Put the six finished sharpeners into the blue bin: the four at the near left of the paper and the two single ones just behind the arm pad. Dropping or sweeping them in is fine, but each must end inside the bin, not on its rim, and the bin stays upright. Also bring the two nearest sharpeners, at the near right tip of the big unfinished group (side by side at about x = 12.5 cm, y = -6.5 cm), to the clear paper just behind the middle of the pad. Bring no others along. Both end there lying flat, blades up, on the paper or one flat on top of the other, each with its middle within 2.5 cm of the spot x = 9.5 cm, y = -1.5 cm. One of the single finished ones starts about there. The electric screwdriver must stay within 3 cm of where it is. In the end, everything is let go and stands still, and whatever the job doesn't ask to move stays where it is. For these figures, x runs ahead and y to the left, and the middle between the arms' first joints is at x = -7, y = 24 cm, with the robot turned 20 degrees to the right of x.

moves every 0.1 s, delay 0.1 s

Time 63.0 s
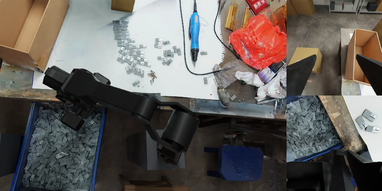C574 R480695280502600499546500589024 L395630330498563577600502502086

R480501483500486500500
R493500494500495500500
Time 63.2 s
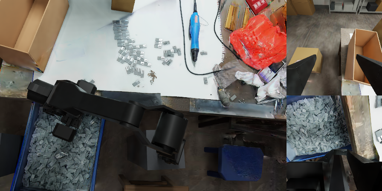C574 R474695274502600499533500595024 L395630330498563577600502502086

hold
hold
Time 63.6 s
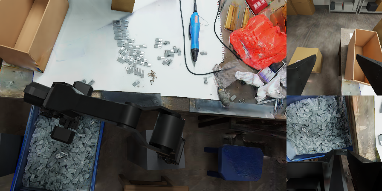C574 R473695274502600499531500595024 L395630330498563577600502502086

R512499508500491500514
R525498516500482500507
R544497530500474500500
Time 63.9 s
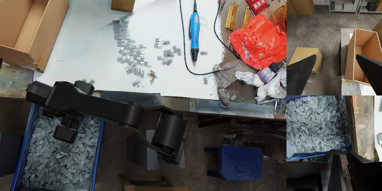C574 R476695275503600499524500597032 L395630330498563577600502502086

R556496538500470500494
R563497542500469500506
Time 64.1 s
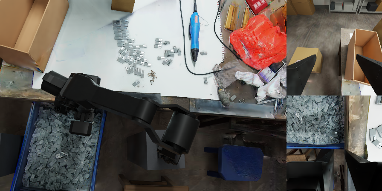C574 R486694282502600499506501600028 L395630330498563577600502502086

R563497541500468500500
R563497541500469500500
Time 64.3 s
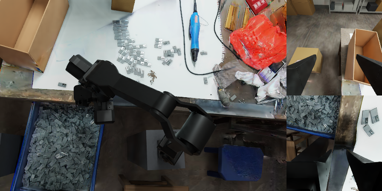C574 R498694290502600498484502599031 L395630330498563577600502502086

R563497541500469500500
R552500533500472500500
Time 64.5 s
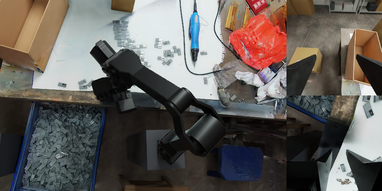C574 R511693298502600498463502593030 L395630330498563577600502502086

R540502525500476500500
R519502512500487500500
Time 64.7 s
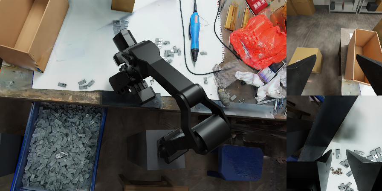C574 R521693304502600498446502584030 L395630330498563577600502502086

R506500504500495500500
hold
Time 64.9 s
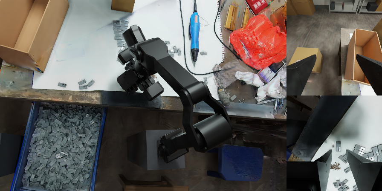C574 R524693307502600498440502580030 L395630330498563577600502502086

hold
hold
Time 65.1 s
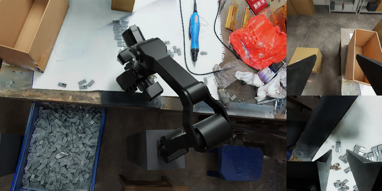C574 R524693306502600498440502580030 L395630330498563577600502502086

hold
R502509501500505501500
R504517501500511501500
R503519499500509500500
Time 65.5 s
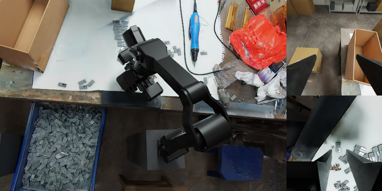C574 R525695307501600498443502582030 L395630330498563577600502502086

R501517499500503499500
R500511499
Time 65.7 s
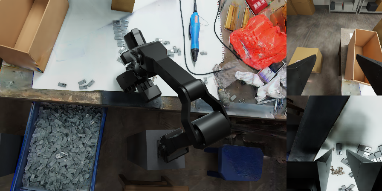C574 R525699307501600498448502586030 L395630330498563577600502502086

R500507499
R500503500500500500476
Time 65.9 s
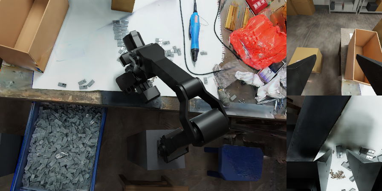C574 R525701306501600498448502585030 L395630330498563577600502502086

R501502499499500500476
R501502498499500500490
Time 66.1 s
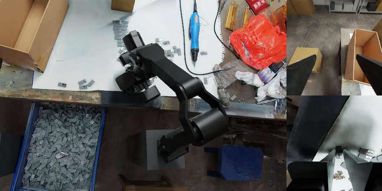C574 R525701307500600499448501585013 L395630330498563577600502502086

hold
hold
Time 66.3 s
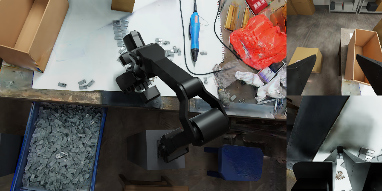C574 R525701307500600499448501585009 L395630330498563577600502502086

R501501498
R501501498
R501501499
R501501499
hold
R501502498
hold
R500491498
R500480499
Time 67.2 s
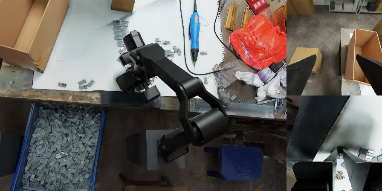C574 R525701307500600499448501585009 L395630330498563577600502502086

R483479489500501500500
R467485477500502500500
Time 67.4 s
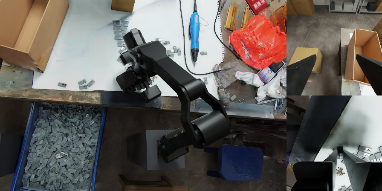C574 R524697306501600498448502585009 L395630330498563577600502502086

R450492468500504500500
R444496464500504500500
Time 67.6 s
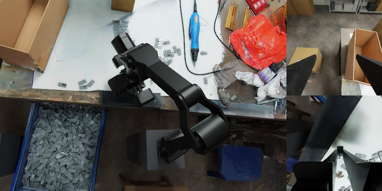C574 R516694301502600498449502586009 L395630330498563577600502502086

R440499461500504500500
R441500461500504500500
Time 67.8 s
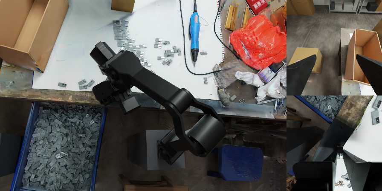C574 R505694294502600498452502588009 L395630330498563577600502502086

R441502461500505500500
R441503461500505501500
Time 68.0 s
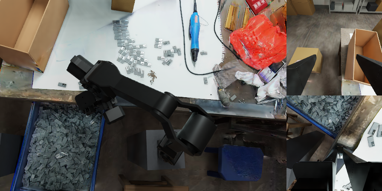C574 R493694286502600499454502589009 L395630330498563577600502502086

R450503467500504500500
R459502473500503500500
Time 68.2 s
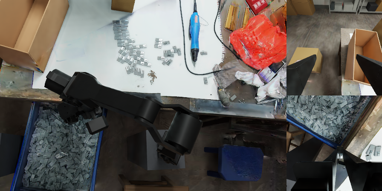C574 R482695279502600499457502590009 L395630330498563577600502502086

R479501487
R493500496
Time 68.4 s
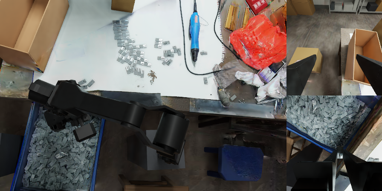C574 R475696274502600499458502591009 L395630330498563577600502502086

hold
hold
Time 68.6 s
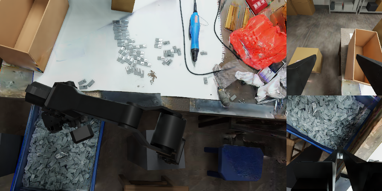C574 R474696274502600499459502591009 L395630330498563577600502502086

hold
hold
R501498514500501500540
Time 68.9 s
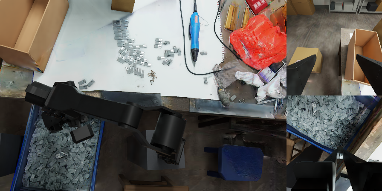C574 R474696274502600499459502591009 L395630330498563577600502502085

R502495528500502500540
R505492551500504500534
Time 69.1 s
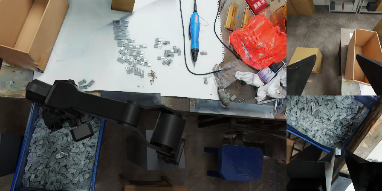C574 R474695277502600499460502592031 L395630330498563577600502502085

R506491565500504500513
R505494559500504500500
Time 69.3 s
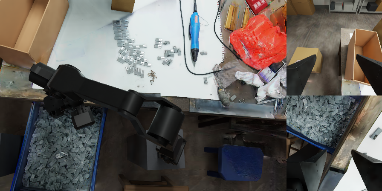C574 R475694288502600499463502593054 L395630330498563577600502502085

R503498546500503500500
R501500522
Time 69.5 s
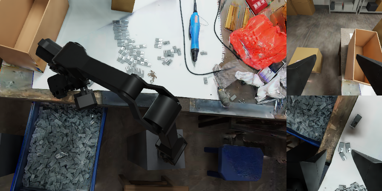C574 R476693299502600499465502594054 L395630330498563577600502502085

R501500508
hold
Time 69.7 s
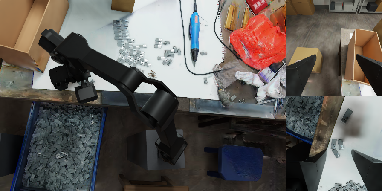C574 R477693303502600499466502594054 L395630330498563577600502502085

hold
hold
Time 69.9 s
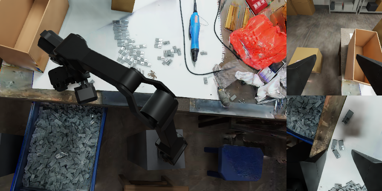C574 R477693303502600498465502594054 L395630330498563577600502502085

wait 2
R498509499
R496517497501498500500
R498520497
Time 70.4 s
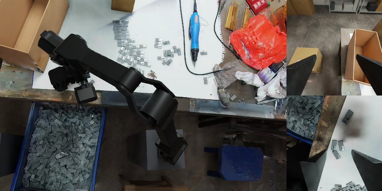C574 R476695303502600499465502594054 L395630330498563577600502502085

R500518498
R501511500
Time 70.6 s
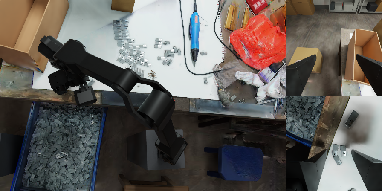C574 R476699302502600499464502593054 L395630330498563577600502502085

R500507500
R500503500500500500462
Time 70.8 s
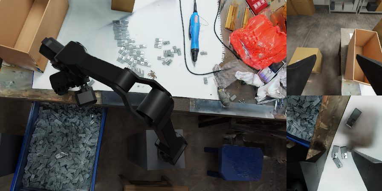C574 R476701302502600499464502593054 L395630330498563577600502502085

R501502500500500500462
R501501500499500500475
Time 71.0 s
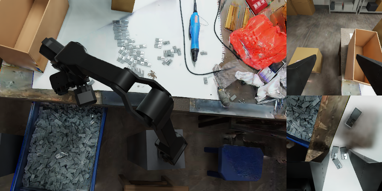C574 R476701302502600499464502593031 L395630330498563577600502502085

R500501500499500500495
hold
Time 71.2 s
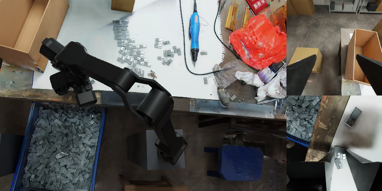C574 R476701302502600499464502593021 L395630330498563577600502502085

R500500500500500500495
R500500500500500500505
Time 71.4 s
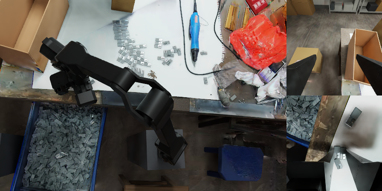C574 R476701302502600499464502593021 L395630330498563577600502502085

R501493500
R500485499
R497486482501497500500
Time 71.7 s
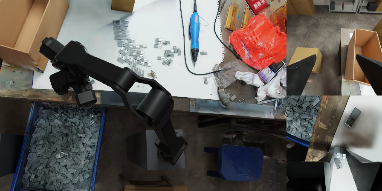C574 R476700302502600499464502593021 L395630330498563577600502502085

R495490463500493500500
R493496446500490500500
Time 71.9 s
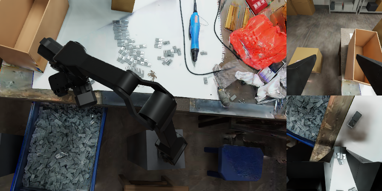C574 R476697298503600499461502592021 L395630330498563577600502502085

R492498440500489500500
R493499447500490500500
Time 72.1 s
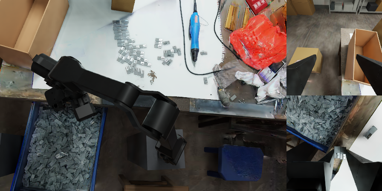C574 R474696287503600499455502589021 L395630330498563577600502502085

R495500457500491500500
R498500479500496501500
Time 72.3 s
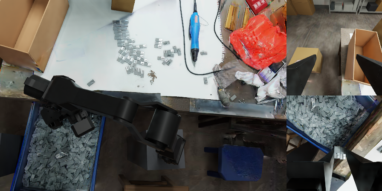C574 R473696277503600499448502586022 L395630330498563577600502502085

R499499493
hold
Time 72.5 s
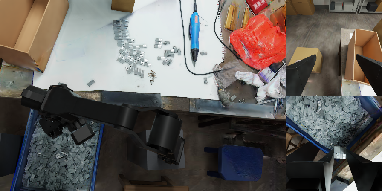C574 R472696273503600499446502584022 L395630330498563577600502502085

hold
hold
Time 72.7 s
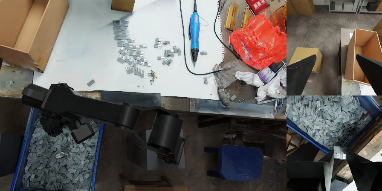C574 R472696273502600500446502584022 L395630330498563577600502502085

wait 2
R503498510500497500514
R507497520500494500509
R513495537500491500505
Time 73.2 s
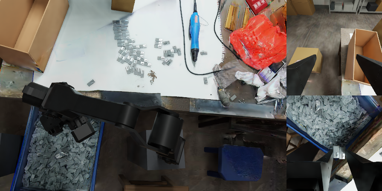C574 R473696275502600499445502583031 L395630330498563577600502502085

R516493546500489500495
R518493552500488500505
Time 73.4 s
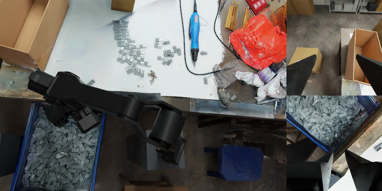C574 R476694283502600499439502580028 L395630330498563577600502502085

R518494552500488499500
R515498542500490499500
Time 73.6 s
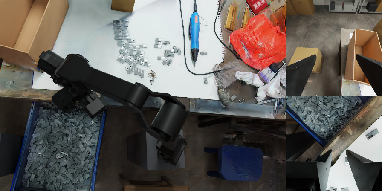C574 R479693294502600499433502574031 L395630330498563577600502502085

R511500532500491500500
R505502516500495500500
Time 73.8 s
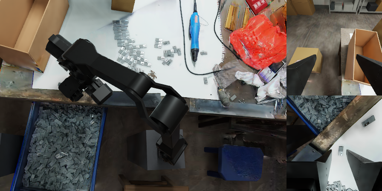C574 R482693302502600499428502570031 L395630330498563577600502502085

R502501505
hold
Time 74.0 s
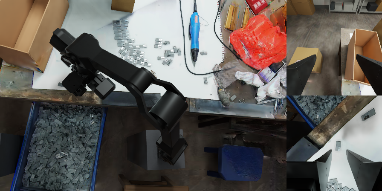C574 R483693305502600499426502567031 L395630330498563577600502502085

hold
hold
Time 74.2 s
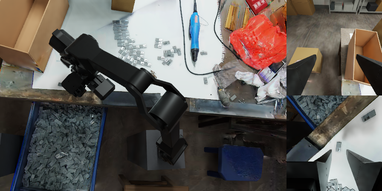C574 R483693304502600499426502567031 L395630330498563577600502502085

hold
R500509501499506500500
R501518503499513500500
